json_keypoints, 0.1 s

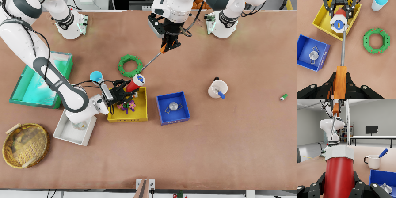R 493 -54 187, -51 86 -6, 86 51 -1, 53. L 383 96 359, 9 -16 -98, -87 -50 0, 22. Camera 860 33 1039, -32 -1 -95, 0 100 -1
{"right": {"points": [553.9, -156.4, 194.2, 461.1, -72.4, 186.9, 524.0, -34.8, 186.2]}, "left": {"points": [372.5, 115.3, 477.1, 364.7, 85.9, 359.1, 400.8, 106.6, 358.9]}}

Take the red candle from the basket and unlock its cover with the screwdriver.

{"right": {"points": [553.8, -156.5, 194.4, 478.2, -62.2, 186.6, 506.6, -45.2, 186.3]}, "left": {"points": [380.8, 104.9, 473.8, 382.0, 82.0, 355.6, 399.1, 92.4, 355.5]}}
